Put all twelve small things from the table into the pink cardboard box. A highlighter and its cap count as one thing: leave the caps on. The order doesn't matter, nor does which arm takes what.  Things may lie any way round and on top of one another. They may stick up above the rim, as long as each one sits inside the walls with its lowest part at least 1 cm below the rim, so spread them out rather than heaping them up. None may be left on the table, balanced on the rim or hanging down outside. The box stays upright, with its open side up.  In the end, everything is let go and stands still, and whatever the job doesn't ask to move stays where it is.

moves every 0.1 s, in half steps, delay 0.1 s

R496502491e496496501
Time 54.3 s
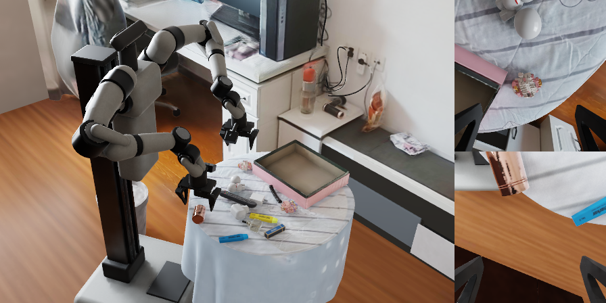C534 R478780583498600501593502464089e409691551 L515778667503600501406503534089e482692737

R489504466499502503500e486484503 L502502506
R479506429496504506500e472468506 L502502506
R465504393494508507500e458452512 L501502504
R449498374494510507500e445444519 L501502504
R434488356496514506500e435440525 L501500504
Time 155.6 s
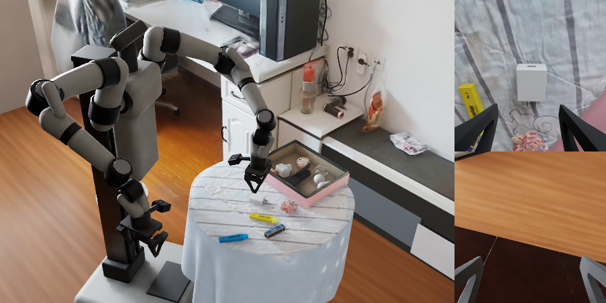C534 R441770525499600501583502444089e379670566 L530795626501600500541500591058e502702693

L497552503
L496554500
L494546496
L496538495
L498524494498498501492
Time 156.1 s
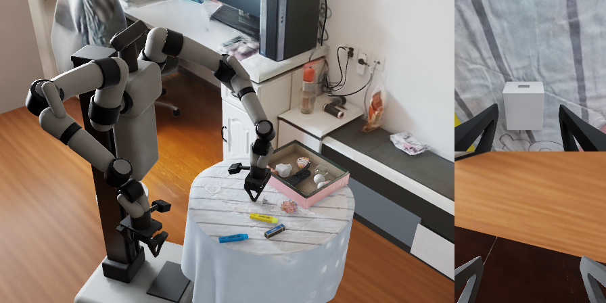C534 R441770525499600501583502444089e379670566 L529807627500600501542499591058e502708691

L500518496498498501492
L502508495498498501485
L500502496498498501485
L499498496497498499485
L499498496498500501485
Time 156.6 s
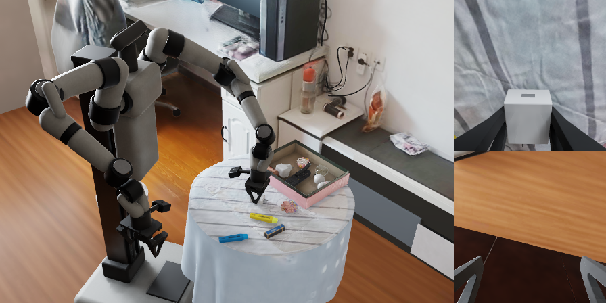C534 R441770525499600501583502444089e379670566 L529810627500600501541500591036e502710690

L499500498498500501492
L501500502500498500492
L500480500500498500492
L501462502
L504430500
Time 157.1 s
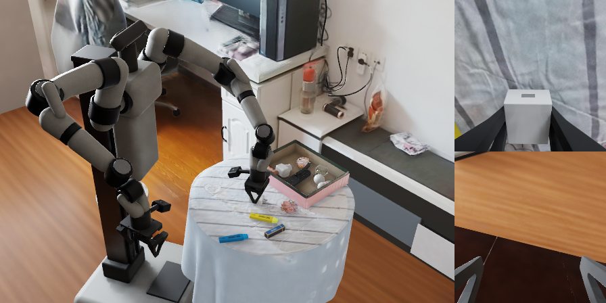C534 R441770525499600501583502444089e379670566 L528807625499600499541502591036e502708691

L509410507
L509420507
L508438510
L504472509
L501490508
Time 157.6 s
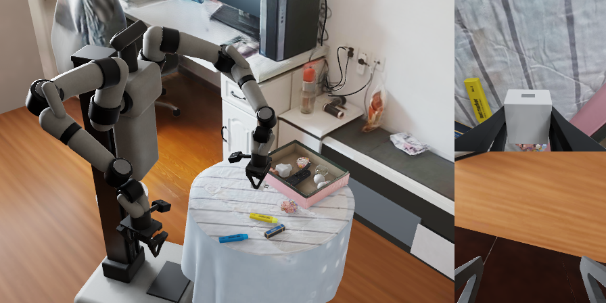C534 R441770525499600501583502444089e379670566 L529791625500600499540501591036e502699694

L500498506
L500500506
L500500506
L500500506
L500500506
L498500507
L500500506
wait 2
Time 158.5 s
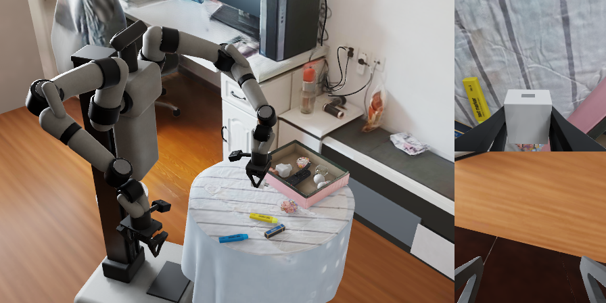C534 R441770525499600501583502444089e379670566 L529791626500600499540501592036e502698695

hold
L512490508500494500490
L523480515500486500490
L540476525499474498490
L552476529499464498490
L558482533501460497490
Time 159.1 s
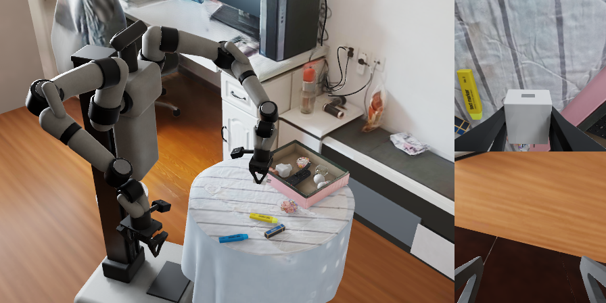C534 R441770525499600501583502444089e379670566 L534787630498600499527501596036e501696697

L555486532501460497490
L553492531499460498490
L555494530499460498490
L556500534499460498490
L552508534500460500490
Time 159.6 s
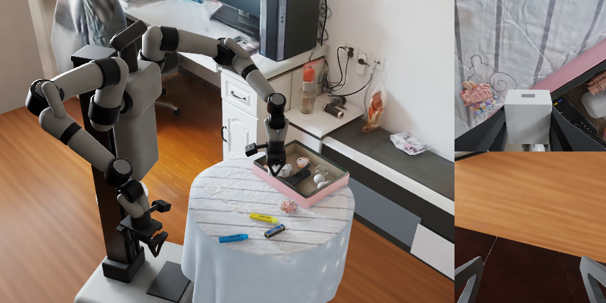C534 R441770525499600501583502444089e379670566 L547785637500600499493501600036e501695700

L547518533500460500490
L546520531500460500490
L541530529500462500490
L538536526500462500490
L520546512501472502490
